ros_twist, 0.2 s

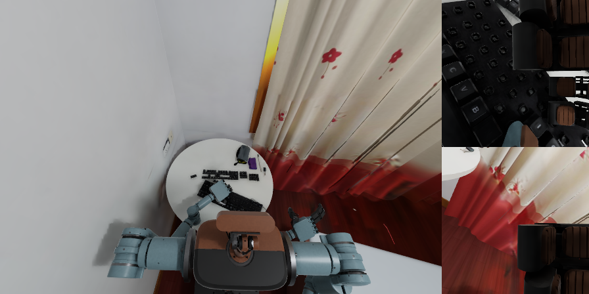R 276 -411 142, 78 1 -62, -4 100 -2, 145, tips -79 -43 124, -125 -204 92, -101 -217 86, -14 -82 62, 6 -92 53. L 423 46 26, 21 22 -95, 87 -48 8, 28, tips -72 80 102, -72 116 108, -51 129 109, -12 82 61, 8 92 54. Camera -103 67 1176, 64 1 -77, 3 -100 1

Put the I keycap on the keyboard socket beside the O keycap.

right_twist: {linear: {x: 0.000, y: 0.000, z: 0.000}, angular: {x: 0.00, y: 0.00, z: 0.00}}
right_gripper: {position: 0.144}
right_thumb: {thumb_x: 0.000, thumb_y: 0.000, thumb_z: 0.000}
right_index: {index_x: 0.000, index_y: 0.000, index_z: 0.000}
right_middle: {middle_x: 0.000, middle_y: 0.000, middle_z: 0.000}
right_ring: {ring_x: 0.000, ring_y: 0.000, ring_z: 0.000}
right_little: {little_x: 0.000, little_y: 0.000, little_z: 0.000}
left_twist: {linear: {x: -0.007, y: -0.005, z: -0.002}, angular: {x: -0.01, y: 0.01, z: 0.00}}
left_gripper: {position: 0.031}
left_thumb: {thumb_x: 0.000, thumb_y: 0.000, thumb_z: 0.000}
left_index: {index_x: 0.000, index_y: 0.000, index_z: 0.000}
left_middle: {middle_x: 0.000, middle_y: 0.000, middle_z: 0.000}
left_ring: {ring_x: 0.000, ring_y: 0.000, ring_z: 0.000}
left_little: {little_x: 0.000, little_y: 0.000, little_z: 0.000}
